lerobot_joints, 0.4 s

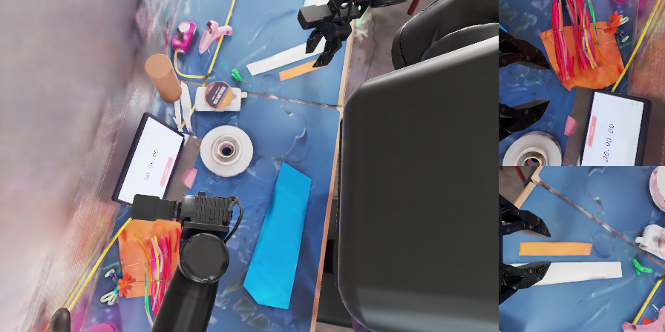R joints 62 -52 -25 -93 -18 15 35, 108 -558 47, 21 13 -97, 54 -84 0, 46. L joints -65 24 -108 -108 132 -13 75, 330 -2 115, 20 1 -98, 10 -99 1, 59. Camera 187 43 925, 5 -25 -97, -98 -20 0
{"right_j1.pos": 62.1, "right_j2.pos": -52.3, "right_j3.pos": -25.0, "right_j4.pos": -93.1, "right_j5.pos": -17.7, "right_j6.pos": 14.9, "right_j7.pos": 35.4, "right_grip.pos": 45, "left_j1.pos": -64.8, "left_j2.pos": 24.5, "left_j3.pos": -107.9, "left_j4.pos": -107.5, "left_j5.pos": 132.4, "left_j6.pos": -13.0, "left_j7.pos": 74.9, "left_grip.pos": 57}

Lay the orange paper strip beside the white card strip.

{"right_j1.pos": 69.6, "right_j2.pos": -51.0, "right_j3.pos": -33.2, "right_j4.pos": -99.8, "right_j5.pos": -18.6, "right_j6.pos": 17.9, "right_j7.pos": 37.1, "right_grip.pos": 46, "left_j1.pos": -64.8, "left_j2.pos": 24.5, "left_j3.pos": -107.9, "left_j4.pos": -107.5, "left_j5.pos": 132.4, "left_j6.pos": -13.0, "left_j7.pos": 74.9, "left_grip.pos": 58}
